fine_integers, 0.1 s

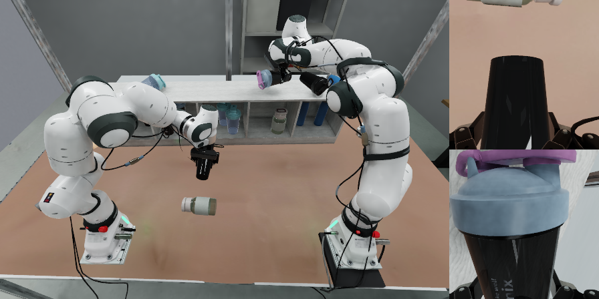R 725 -274 394, 36 3 -93, 84 41 34, 77. L 315 132 95, -9 14 -99, 6 99 14, 77. Camera -441 -3 967, 71 2 -70, 2 -100 -1
72453,-27413,39371,15254,23820,3267,7699,31533,13240,9469,-744,-30361,-2174,7707

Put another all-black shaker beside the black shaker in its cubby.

72123,-27282,42228,15532,23550,2725,3619,29160,14564,13525,662,-29186,1608,3727
